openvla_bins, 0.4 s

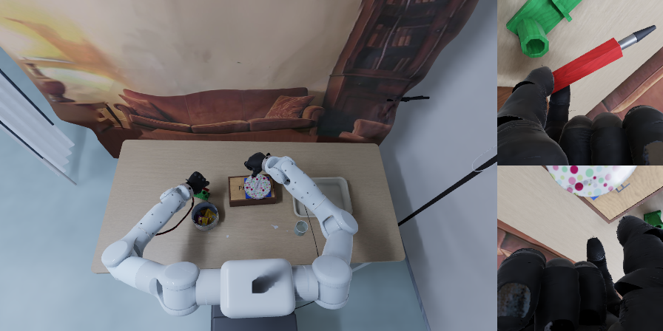R 17 34 1347, -47 66 59, 29 74 -61, 28, tips 7 -130 189, 6 -166 191, -6 -135 119, 4 -134 105, 26 -135 103. L -234 116 1433, 24 49 84, 39 -84 38, 10, tips 24 141 186, 22 163 182, -2 143 106, 14 142 90, 39 133 86. Camera 1410, 0 -50 -87

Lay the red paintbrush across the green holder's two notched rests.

149 132 140 162 124 115 88 128 128 128 128 128 128 128 128 128 128 128 128 128 128 128 97 132 152 99 121 113 3 128 128 128 128 128 128 128 128 128 128 128 128 128 128 128
